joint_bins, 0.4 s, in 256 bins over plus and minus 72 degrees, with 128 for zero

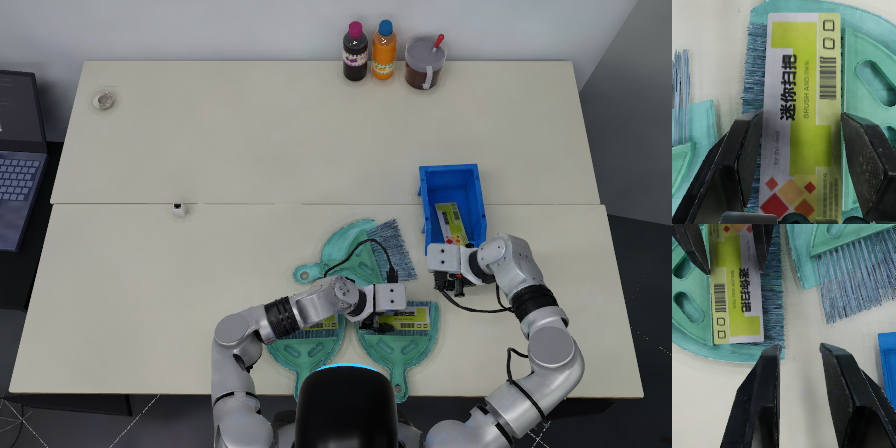R joints -89 -69 95 21 51 3 67, 319 -163 104, 1 51 -86, 100 -4 -1, 21. L joints -70 25 -62 5 -38 50 -35, 268 -80 40, -2 -63 -77, -100 0 2, 45. Camera -30 0 1117, 41 3 -91, 2 -100 -2

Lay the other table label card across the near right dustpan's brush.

128 128 128 128 128 128 128 68 128 129 128 127 128 128 129 104
